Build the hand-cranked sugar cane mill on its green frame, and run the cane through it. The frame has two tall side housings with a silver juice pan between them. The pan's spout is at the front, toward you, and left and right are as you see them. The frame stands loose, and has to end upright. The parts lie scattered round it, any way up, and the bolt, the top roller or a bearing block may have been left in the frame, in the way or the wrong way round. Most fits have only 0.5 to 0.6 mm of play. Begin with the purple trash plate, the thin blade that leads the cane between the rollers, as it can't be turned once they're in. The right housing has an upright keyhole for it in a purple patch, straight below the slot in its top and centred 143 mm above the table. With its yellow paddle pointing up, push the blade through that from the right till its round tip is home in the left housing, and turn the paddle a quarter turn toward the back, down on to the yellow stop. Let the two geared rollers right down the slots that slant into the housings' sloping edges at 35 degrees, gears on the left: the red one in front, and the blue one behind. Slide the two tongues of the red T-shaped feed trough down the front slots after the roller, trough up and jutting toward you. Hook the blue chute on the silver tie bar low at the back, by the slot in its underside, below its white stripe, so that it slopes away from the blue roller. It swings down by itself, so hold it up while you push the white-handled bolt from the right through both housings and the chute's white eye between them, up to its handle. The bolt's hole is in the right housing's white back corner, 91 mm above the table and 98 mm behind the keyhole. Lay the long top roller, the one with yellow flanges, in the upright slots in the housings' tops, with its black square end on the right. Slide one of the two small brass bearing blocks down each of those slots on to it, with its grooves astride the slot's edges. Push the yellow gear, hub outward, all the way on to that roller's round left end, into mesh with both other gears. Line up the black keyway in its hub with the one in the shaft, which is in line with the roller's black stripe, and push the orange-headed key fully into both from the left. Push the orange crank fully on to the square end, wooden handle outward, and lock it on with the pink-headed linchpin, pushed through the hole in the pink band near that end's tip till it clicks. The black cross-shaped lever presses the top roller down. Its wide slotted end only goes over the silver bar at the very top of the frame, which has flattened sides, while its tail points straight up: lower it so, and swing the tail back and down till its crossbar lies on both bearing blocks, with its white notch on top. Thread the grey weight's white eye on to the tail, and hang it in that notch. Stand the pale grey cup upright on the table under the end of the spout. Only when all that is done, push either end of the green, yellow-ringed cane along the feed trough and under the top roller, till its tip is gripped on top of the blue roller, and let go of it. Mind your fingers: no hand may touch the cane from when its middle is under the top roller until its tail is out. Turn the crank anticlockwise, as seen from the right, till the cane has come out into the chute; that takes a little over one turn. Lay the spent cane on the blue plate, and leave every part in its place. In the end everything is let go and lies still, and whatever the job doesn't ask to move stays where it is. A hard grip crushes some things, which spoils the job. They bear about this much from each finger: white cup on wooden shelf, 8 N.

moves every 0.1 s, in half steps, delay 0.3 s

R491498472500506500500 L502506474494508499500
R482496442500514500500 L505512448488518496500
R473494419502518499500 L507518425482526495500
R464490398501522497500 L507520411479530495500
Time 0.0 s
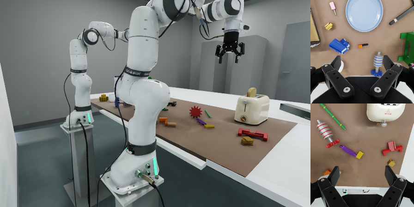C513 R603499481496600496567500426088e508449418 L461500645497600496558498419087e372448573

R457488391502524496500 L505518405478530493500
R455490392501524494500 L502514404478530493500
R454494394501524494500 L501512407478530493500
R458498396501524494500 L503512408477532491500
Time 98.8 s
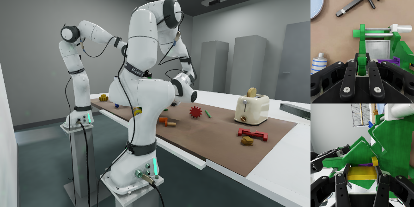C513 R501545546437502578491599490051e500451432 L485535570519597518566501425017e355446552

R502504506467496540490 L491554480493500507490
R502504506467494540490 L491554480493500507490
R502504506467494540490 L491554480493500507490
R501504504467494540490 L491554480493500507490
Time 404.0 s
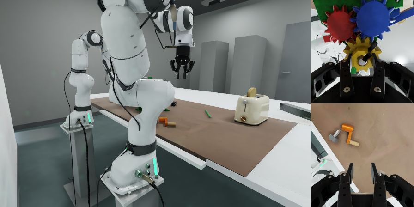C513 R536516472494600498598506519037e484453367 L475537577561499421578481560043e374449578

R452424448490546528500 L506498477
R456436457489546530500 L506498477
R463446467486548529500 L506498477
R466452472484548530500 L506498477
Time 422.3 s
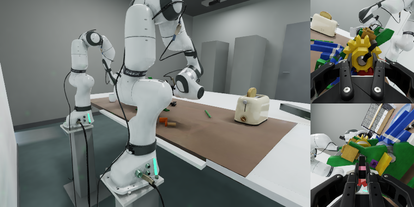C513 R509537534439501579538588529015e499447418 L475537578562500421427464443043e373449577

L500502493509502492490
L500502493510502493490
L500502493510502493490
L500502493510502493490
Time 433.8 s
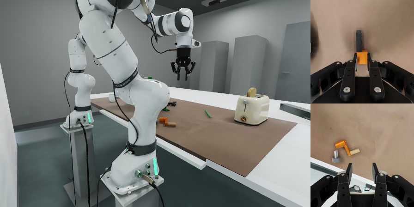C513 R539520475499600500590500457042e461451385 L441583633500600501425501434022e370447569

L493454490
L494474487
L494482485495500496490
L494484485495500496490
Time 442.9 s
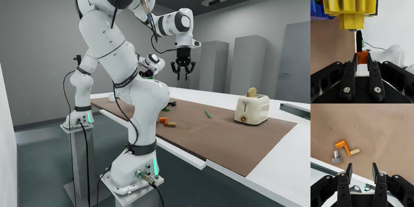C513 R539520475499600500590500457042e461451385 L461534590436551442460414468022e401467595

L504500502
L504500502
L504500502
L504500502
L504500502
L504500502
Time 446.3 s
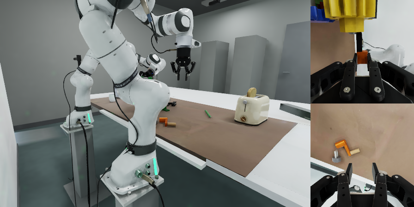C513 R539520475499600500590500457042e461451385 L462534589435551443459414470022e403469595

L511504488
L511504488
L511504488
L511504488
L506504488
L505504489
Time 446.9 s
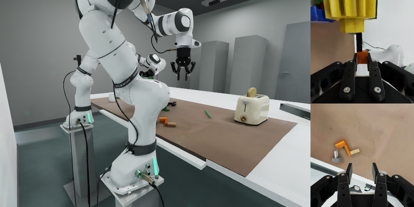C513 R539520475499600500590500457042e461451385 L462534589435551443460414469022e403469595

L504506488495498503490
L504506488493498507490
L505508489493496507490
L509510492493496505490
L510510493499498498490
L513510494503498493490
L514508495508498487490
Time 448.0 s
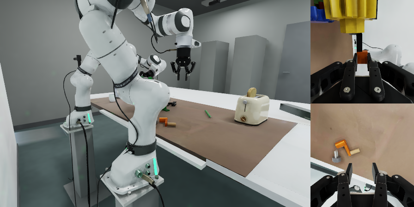C513 R539520475499600500590500457042e461451385 L463534589434548442462412471022e404471596

L494492499498498504490
L493492497495498506490
L489492495492498510490
L488494494493498507490
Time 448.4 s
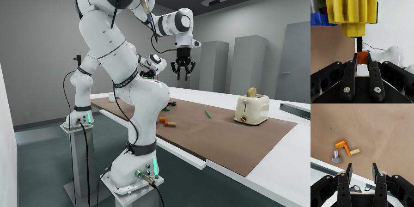C513 R539520475499600500590500457042e461451385 L464534588436550442460414470022e404470595

L487496492495500503490
L487500492501500497490
L486504490504500492490
L487508492508500487490
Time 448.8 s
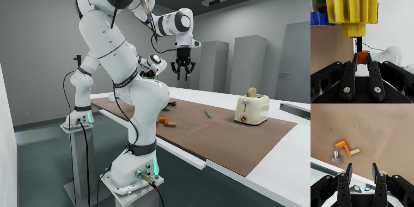C513 R539520475499600500590500457042e461451385 L464534588435548441462412470022e404471596

L488512494511498485490
L489514498510500486490
L489516502508500490490
L490514507502500496490
L492514510497502499490
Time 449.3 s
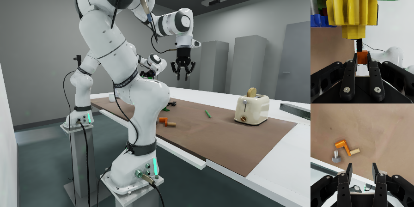C513 R539520475499600500590500457042e461451385 L464534587436550442460414469022e404470595

L495510513493502505490
L497508514491502508490
L499504516490500510490
L502498513491500508490
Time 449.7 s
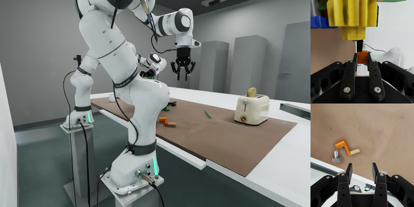C513 R539520475499600500590500457042e461451385 L465534587437552442460414468022e403469595

L501496509497500502490
L501492504502498496490
L498490501508498490490
L496490501513498487490
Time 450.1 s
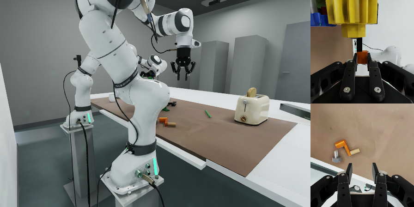C513 R539520475499600500590500457042e461451385 L464534588434546441463411472022e405472597

L494492499513498487490
L491494497511498488490
L492500496506498491490
L494504495502498496490
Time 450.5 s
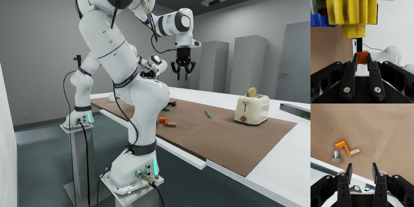C513 R539520475499600500590500457042e461451385 L465534588434547441462412472022e406473597

L494504495
L494504495
L494504495
L494504495
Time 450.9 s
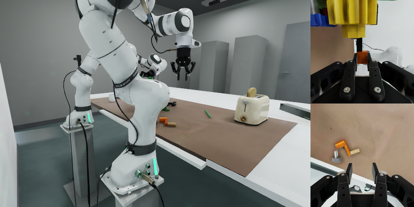C513 R539520475499600500590500457042e461451385 L465534588435549442461413470022e404471596

L494504495
L494504495
L492504496
L493502497
L494502499
L496502501
L496502501
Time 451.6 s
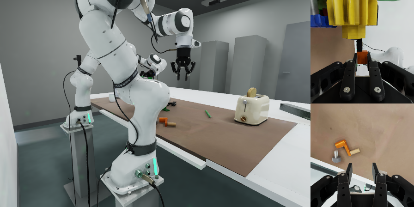C513 R539520475499600500590500457042e461451385 L464534587436550442461413469022e404470596

L496502501
L497500502
L496500505
L496500505
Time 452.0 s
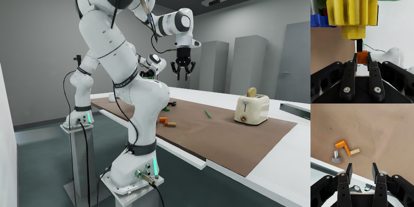C513 R539520475499600500590500457042e461451385 L464534587437551442460414468022e403469595

L498500504
L498500504
L498500504
L498500504
L498500504
L498500504
L498500504
L502500499
L507500493
L513500487
L518500480
L523500474
L527500469
L529500465500498500490
L534500462
L537500458499498498490
L540500453
L544500451
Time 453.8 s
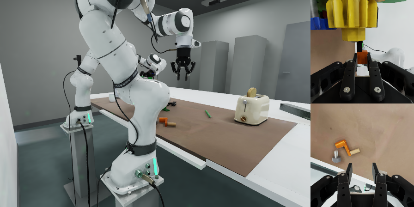C513 R539520475499600500590500456042e461451385 L465534586437551442459414469022e403469595

L546500447498496497490
L550500442496496498490
L553500439496496498490
L551500440496494498490
L550500442496494498490
L549500444496494498490
L548500446496494498490
L548500446496494498490
L546500447496494498490
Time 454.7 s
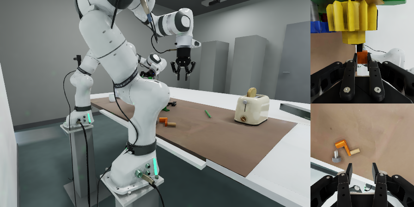C513 R539520475499600500590500456042e461451385 L465534585437551442459414469022e403469595

L537500458
L529500468
L500500500500500500490
hold
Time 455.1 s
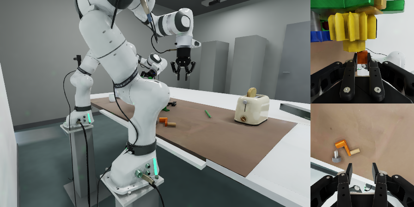C513 R539520475499600500590500456042e461451385 L467534583438552440458415469022e403469595

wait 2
L497498507
L495494513
L495494513502500499514
L495494513502500499510
L495494513502500499510
L495494513
L496494515
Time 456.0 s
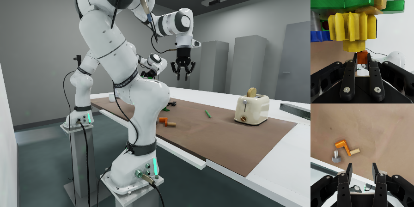C513 R539520475499600500590500456042e461451385 L467534583438552440458415469025e403469595

L495494513
L496494512
L496494508
L496496505
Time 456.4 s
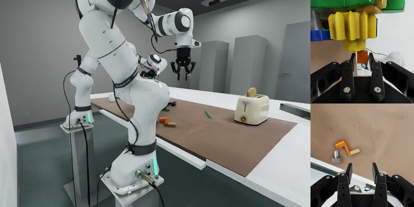C513 R539520475499600500590500456042e461451385 L467534583439551440458414469032e403469595

L498496504
L498496504
R488478482 L507490514
R478456464499502498500 L517482525
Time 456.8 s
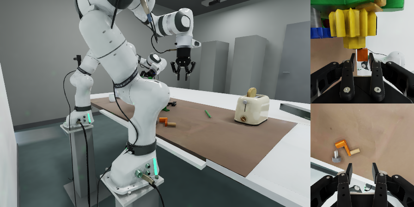C513 R539520475499600500590500456042e461451385 L467534584439552440458415469032e403469595

R467436448 L527478532
R475442457 L525486529
R476436454503504498500 L540488523502500503500
R478434450 L555488516505498504500
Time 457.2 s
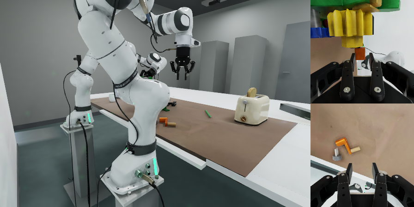C513 R537518473499600499590500456042e459452383 L468531585440553440457415468032e403469595

R476428444500506500500 L568484514509494503500
R479422437500508500500 L580484489517490500500
R485422433500508500500 L586484470523484499500
R493422430499510498500 L587486450527482496500
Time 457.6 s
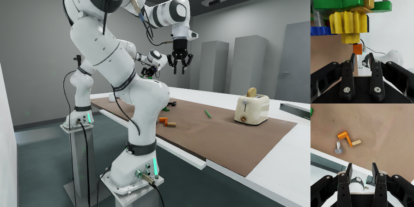C513 R533511467500600499589500455042e454456379 L471527588441554440455416468032e404471596

R501444446499508498500 L570494457522486497500
R530462448498512497500 L569494452521484495500
R555480450496516498500 L571492451524480496500
R574488445496520498500 L579490446529476492500
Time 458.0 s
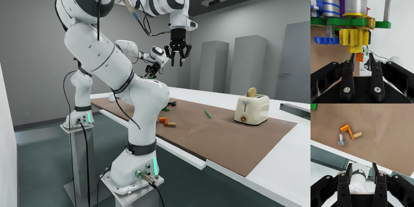C513 R528501458498600501588502452042e450460374 L480523586446561442455421459032e409475595

R562492455494516499500 L562492455523482494500
R573506469494516499500 L561488451524482493500
R584520481494514499500 L564488449527480494500
R602532486494516499500 L574488445530476491500
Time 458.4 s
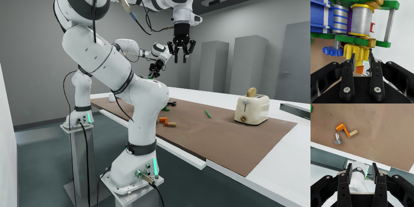C513 R532497450499600502584502445042e448461374 L491520578453570446455428447032e411474591

R586530492493514500500 L558492458525482495500
R588536493493514500500 L558494453525482495529
R591540495493514500500 L561496451527480494529
R601546496493516497500 L572496443530476491528
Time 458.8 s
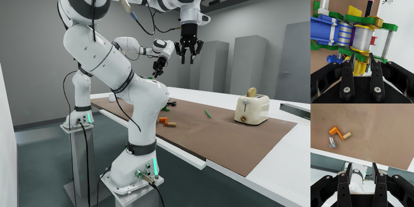C513 R541499447500600503580502440042e449459376 L499517570461577450456437436032e412473586

R581536495494512499500 L554498455524482493514
R584540496494514499500 L554500448524480493500
R589542495494514499500 L556502444526478492500
R600546494493516497500 L563504437530476491500
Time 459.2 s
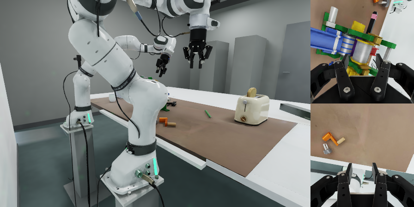C513 R551504447499600502576502435042e454455380 L507515562469584456459447426060e414473582

R581538495493514497500 L548504450525482495500
R558526496492510498500 L545508442524480493500
R537514497492506498500 L549516437526478492500
R527502496493504497500 L553524429529474490500
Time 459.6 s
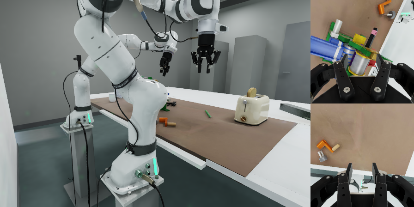C513 R561510447499600503572503431042e459452384 L514514554476590464462457418061e416473576

R524496496495504496500 L539522444524480493500
R524496496495504496500 L530530438523482494500
R520498498 L525536437524480493500
R516500501 L525544427526478492500
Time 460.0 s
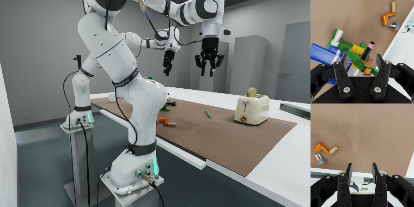C513 R564513446498600502571503429042e462451386 L520514544483595472467468411061e417473570

R511502505 L516540443523482494500
R506502505 L505544441523482494500
R501502504 L499548442523482494500
L495556436523480494500
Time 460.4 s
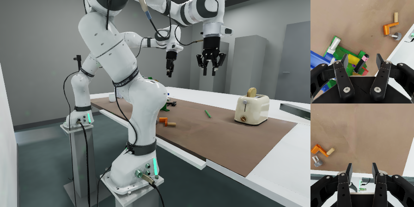C513 R566512445500600500569500428042e462450387 L525518534488597480472477407061e417473565

L493548451518484495500
R496498498 L485552450518486495500
R496498498 L482558452518486495500
R496498498 L477566445518484495500
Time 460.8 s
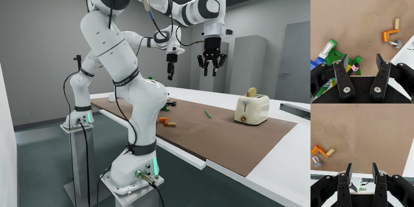C513 R567513446499600500569500428042e464450387 L525523523492599487477485404061e416471560

R496498498 L479554459515486497500
R496498498 L475558457514488495500
R496498498 L475560457514488495500
R496498498 L470566450515486494500
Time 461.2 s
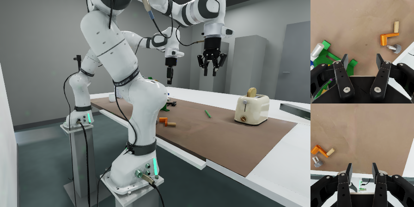C513 R567512446499600500570500428042e464450387 L524529515495599491479490403061e414469558

R496498498 L474556459514488495500
R496498498 L472558456514488495500
R496500498 L471560454511488495500
R496500498 L468566449513488494500
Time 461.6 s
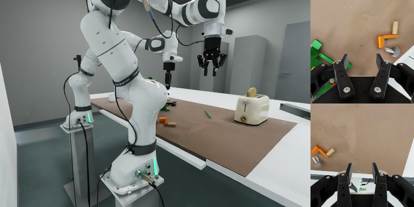C513 R567512446499600500570500428042e464450387 L520538506496600496482495402061e412468555

R496502498 L473556460511488495500
R496504498 L471558457511490495500
R496504498 L472558456511488495500
R496504498 L472562456510488493500
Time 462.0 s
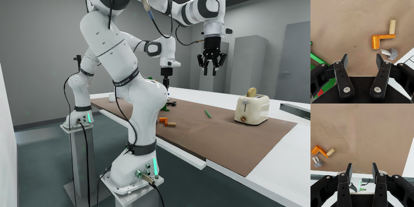C513 R567512446500600500570500428042e464450387 L517545499497600499484498401061e411467552

R497504499 L477556460510490493500
L484556472508490494500
L491554484507492495500
L497552492505492497500
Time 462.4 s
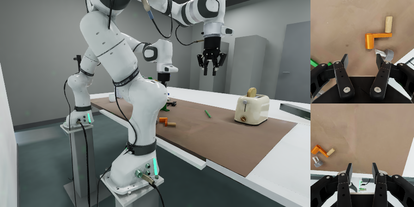C513 R567512446500600500570500428042e464450387 L512553491499600503487502401061e411467549

L502550496505492497500
L504546495505492497500
L505544494503492498500
L504542492503492498500
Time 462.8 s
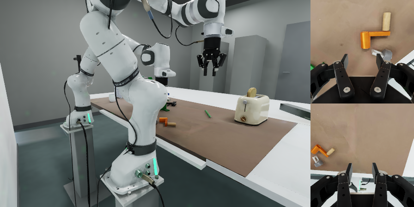C513 R567512446499600500570500428042e464450387 L509558488500600504487504401061e410467548

L506542491503492498500
L506542491503492498500
L506536491503492498500
L507532493503492498500
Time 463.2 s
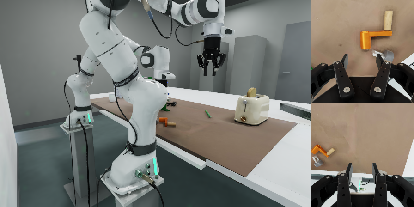C513 R567512446500600500570500428042e464450387 L509562488500600505488505401061e411468548

L508526494502492496500
L508524494502492496500
L508522494502492496500
L507522495503492498500
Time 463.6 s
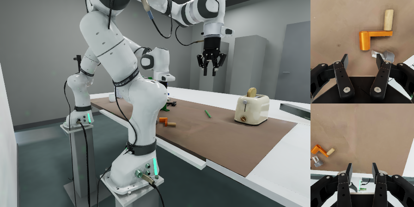C513 R567512446500600500570500428042e464450387 L509564487499600505488505401061e411468548

L505518497503494498500
L505514497
L505508497
hold
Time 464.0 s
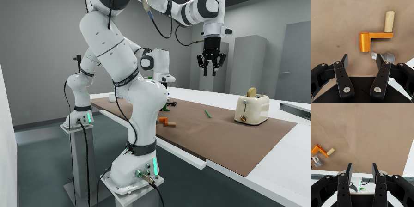C513 R567512446500600500570500428042e464450387 L509565487500600506490506401061e412469548

L503496501
L503494501
L503494501
L503496501
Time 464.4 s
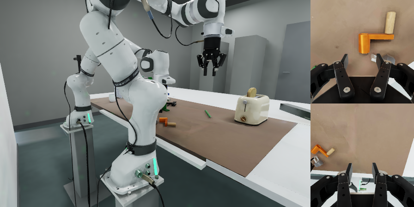C513 R567512446500600500570500428042e464450387 L509567487501600507491507401061e412469547

L500496500
hold
hold
hold
L499524498
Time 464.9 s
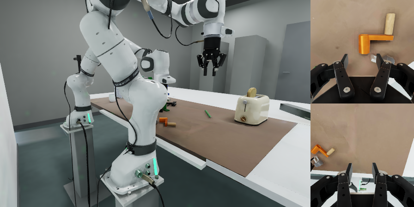C513 R567512446500600500570500428042e464450387 L510567487501600506492507401061e412470547

L499544496501502502500
L498546494
L502554492
L502550492
L504546495
L502534496
L502528499
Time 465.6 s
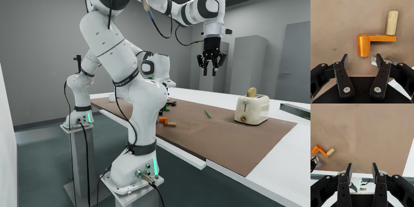C513 R567512446500600500570500428042e464450387 L510572487500600507490507401061e414472546

L500524500
L500524500
L499526498
L497526499
